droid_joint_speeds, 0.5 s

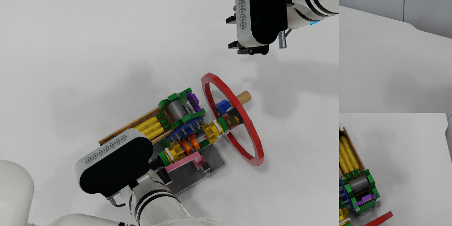R joints 68 95 -96 -55 63 84 -60, 479 -72 222, 20 37 -91, 98 -2 21, 31. L joints -65 -112 155 102 -24 -114 -130, 338 136 144, 59 31 -74, 47 -88 0, 16. Camera 165 64 935, 27 -3 -96, -11 -99 0

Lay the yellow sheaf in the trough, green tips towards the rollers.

[0.00, 0.00, 0.00, 0.00, 0.00, 0.00, 0.00, 0.47, -0.05, -0.04, -0.04, -0.11, -0.01, 0.04, 0.03, 1.00]
